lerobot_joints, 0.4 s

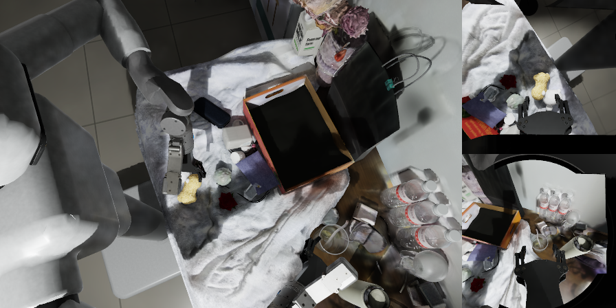R joints -5 18 22 -116 -8 54 48, 470 -325 224, 80 22 -56, 28 -96 2, 72. L joints -57 39 86 -119 -2 44 -64, 225 10 110, -17 -31 -93, -86 50 -1, 68. Camera 267 -220 969, 11 27 -96, 92 -39 0
{"right_j1.pos": -5.5, "right_j2.pos": 17.9, "right_j3.pos": 22.2, "right_j4.pos": -116.4, "right_j5.pos": -8.3, "right_j6.pos": 54.4, "right_j7.pos": 47.8, "right_grip.pos": 100, "left_j1.pos": -56.9, "left_j2.pos": 39.1, "left_j3.pos": 86.3, "left_j4.pos": -119.1, "left_j5.pos": -2.1, "left_j6.pos": 44.5, "left_j7.pos": -63.5, "left_grip.pos": 94}

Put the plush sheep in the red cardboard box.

{"right_j1.pos": -5.5, "right_j2.pos": 17.9, "right_j3.pos": 22.2, "right_j4.pos": -116.4, "right_j5.pos": -8.3, "right_j6.pos": 54.4, "right_j7.pos": 47.8, "right_grip.pos": 100, "left_j1.pos": -58.7, "left_j2.pos": 36.6, "left_j3.pos": 88.5, "left_j4.pos": -117.9, "left_j5.pos": -1.8, "left_j6.pos": 44.0, "left_j7.pos": -64.7, "left_grip.pos": 93}
